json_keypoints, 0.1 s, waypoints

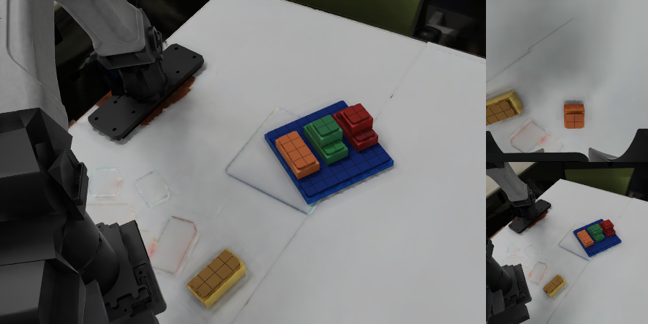R 223 -266 78, -2 3 -100, -48 -88 -1, 54. Camera 557 -349 605, -45 42 -79, 78 61 -12
{"arm": {"points": [225.9, -269.4, 197.9, 241.1, -234.0, 78.4, 205.7, -298.4, 77.4]}}

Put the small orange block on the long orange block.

{"arm": {"points": [227.9, -279.9, 185.9, 243.9, -244.1, 66.6, 209.8, -309.8, 65.3]}}
